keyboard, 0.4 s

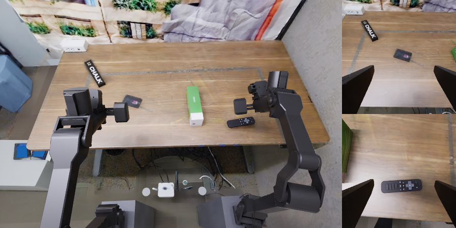R 335 647 410, 1 85 52, 99 -7 9, 86. L -235 534 337, -2 63 78, 100 0 3, 85. Camera 828, -1 87 49, 100 1 0

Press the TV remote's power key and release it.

R> d60 f89 w8 k12 q3 j2
